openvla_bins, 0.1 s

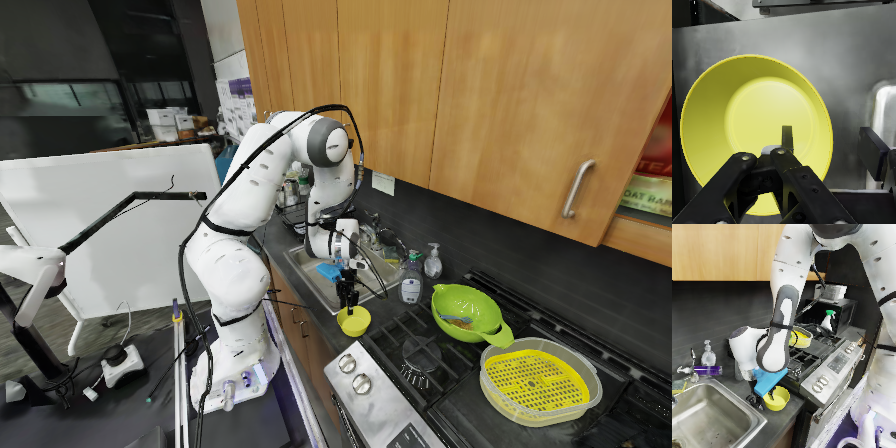R 40 322 1012, 0 99 14, -44 -13 89, 53. Camera 763, -5 -88 -46

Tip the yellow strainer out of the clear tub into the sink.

128 113 120 126 125 128 254
